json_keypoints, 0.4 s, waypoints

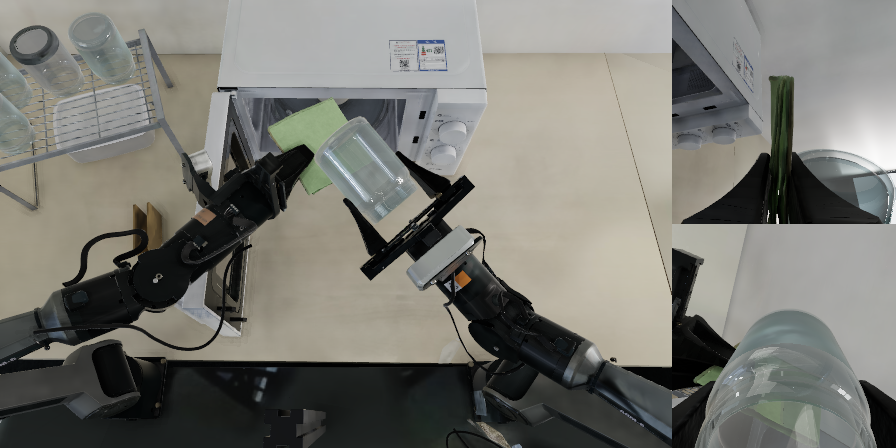R 206 -87 369, 69 67 27, 63 -74 24, 74. L 249 7 358, 75 -65 -14, -6 -28 96, 7. Camera -47 -48 866, 38 2 -93, 1 -100 -2
{"right": {"points": [123.4, -167.0, 336.0, 176.9, -51.8, 357.7, 235.9, -121.9, 379.9]}, "left": {"points": [159.3, 84.6, 374.7, 248.4, 3.2, 371.1, 250.2, 10.8, 344.8]}}

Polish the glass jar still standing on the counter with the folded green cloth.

{"right": {"points": [123.4, -168.0, 334.2, 207.0, -78.2, 341.4, 207.5, -98.4, 390.7]}, "left": {"points": [159.6, 86.3, 374.2, 248.9, 5.7, 367.8, 250.0, 11.0, 348.5]}}
